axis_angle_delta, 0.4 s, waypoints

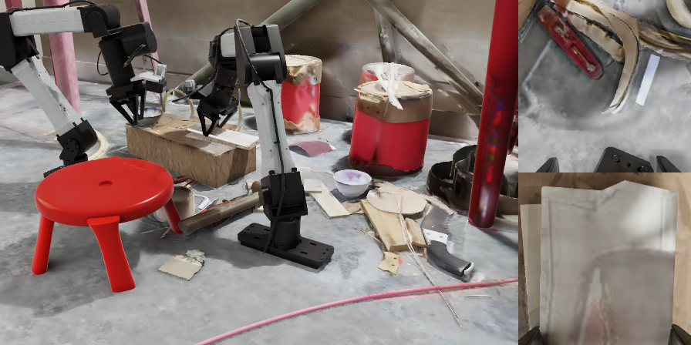R 277 73 119, 0 33 -95, 100 2 1, 56. L 67 146 196, 11 -22 -97, -90 -43 0, 44. Camera -866 -771 603, 78 48 -40, 52 -85 0

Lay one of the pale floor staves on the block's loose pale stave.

right position: -0.6 0.3 0.1; rotation: 0.54 0.61 0.57 1.7; gripper: 1.6
left position: 0.0 0.0 0.0; rotation: -0.34 0.65 -0.68 0.2; gripper: 4.4
